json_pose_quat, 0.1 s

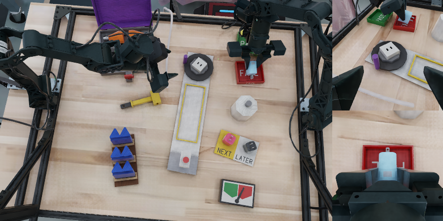R 180 -247 37, -49 -6 -87, -12 99 0, 28. L 132 39 117, 29 -77 -57, -94 -35 0, 79. Camera -258 27 964, 26 2 -97, 8 -100 0
{"right": {"position": [0.180, -0.247, 0.037], "rotation": [0.257, 0.058, -0.965, 0.015], "gripper": 0.028}, "left": {"position": [0.132, 0.039, 0.117], "rotation": [0.264, 0.729, -0.504, 0.380], "gripper": 0.079}}

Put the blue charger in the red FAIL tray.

{"right": {"position": [0.179, -0.248, 0.035], "rotation": [0.259, 0.061, -0.964, 0.018], "gripper": 0.017}, "left": {"rotation": [0.263, 0.728, -0.505, 0.381], "gripper": 0.080}}
